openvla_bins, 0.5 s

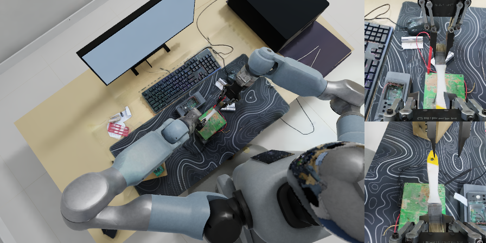R 170 -69 1139, -45 54 71, -68 -72 13, 21. L 86 -26 1087, 38 -22 90, 69 71 -12, 39. Camera 1277, 0 -18 -98

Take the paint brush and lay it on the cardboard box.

126 129 126 127 126 127 0 136 129 141 128 129 129 98
